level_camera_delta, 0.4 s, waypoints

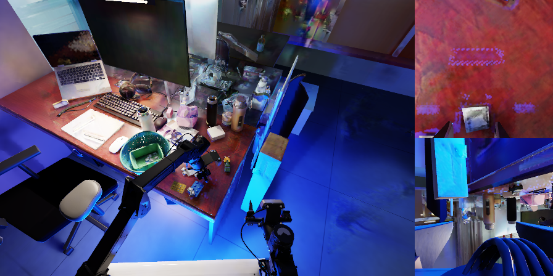R 223 751 303, -4 27 96, -100 -4 -3, 88. L -8 820 479, 29 95 11, 39 -1 -92, 31. Camera 839, 1 76 65, 100 -1 0

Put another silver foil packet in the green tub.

R500500500500500500501 L502510500500500500501
